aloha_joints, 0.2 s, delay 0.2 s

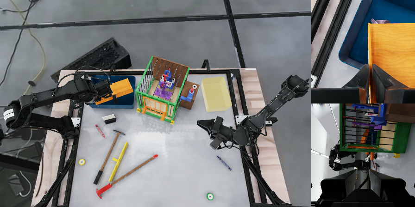R joints 40 45 13 18 64 -82, -11 -190 191, 43 89 -15, 1 -17 -98, 26. L joints 27 71 55 -73 -24 -84, 148 320 133, 38 16 -91, 37 -93 -1, 3. Camera -277 -1 1026, 40 1 -92, -1 -100 -1
[0.475, 1.232, 0.959, -1.269, -0.422, -1.466, 0.03, 0.705, 0.785, 0.232, 0.309, 1.123, -1.423, 0.32]

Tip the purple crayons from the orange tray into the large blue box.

[-0.048, 1.043, 0.759, -1.289, -0.771, -1.598, 0.00, 0.705, 0.785, 0.232, 0.309, 1.123, -1.423, 0.33]
